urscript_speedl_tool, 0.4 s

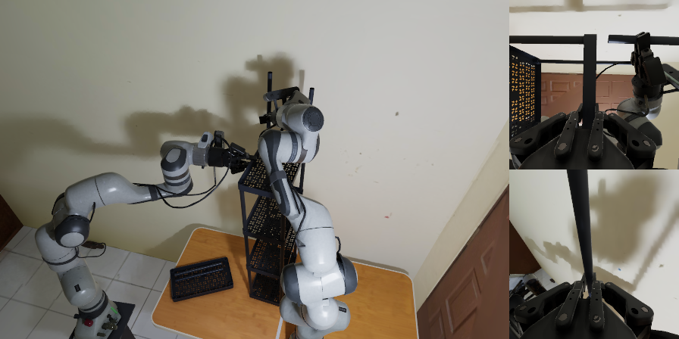R 50 663 1070, -31 46 83, 94 0 35, 16. L -10 774 934, 98 0 -18, 0 -100 0, 28. Camera 1545, 0 66 75, 100 1 0

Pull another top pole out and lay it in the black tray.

speedl(in_tool([0.018, -0.081, -0.087, 0.00, 0.01, -0.21]), a=5) # right
rq_move(255) # right
speedl(in_tool([0.000, 0.000, 0.000, 0.00, 0.00, 0.00]), a=5) # left
rq_move(254) # left
